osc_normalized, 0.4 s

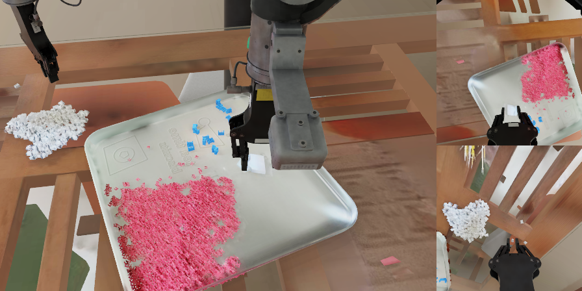R 353 -306 17, 0 0 -100, -62 -79 0, 15. L 484 91 29, 7 -2 -100, 26 -96 4, 35. Camera 828 114 432, -65 -16 -74, -22 98 -1

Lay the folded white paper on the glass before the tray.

[-0.001, 0.000, -0.034, 0.000, 0.000, 0.000, 0.59, 0.003, 0.000, -0.032, 0.000, 0.000, 0.000, 0.01]
